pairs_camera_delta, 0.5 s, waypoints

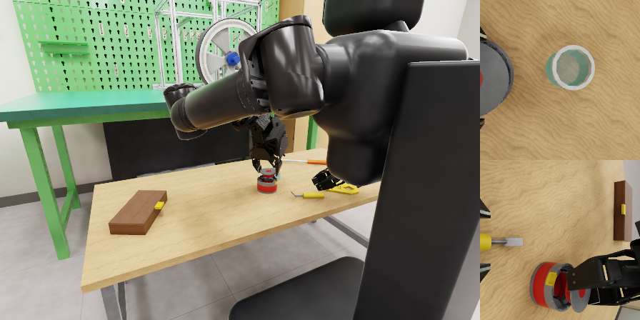R 285 85 906, -87 47 14, -2 -33 94, 40. L 110 42 966, 19 77 61, 87 14 -46, 67. Camera 120, 0 -94 -33

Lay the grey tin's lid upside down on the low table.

R: position x=-11 y=-19 z=+11 rotation rx=+3.2 ry=-4.7 rz=+2.7 grip=+40 | L: position x=-1 y=-49 z=-4 rotation rx=+8.6 ry=+5.2 rz=-34.9 grip=-13
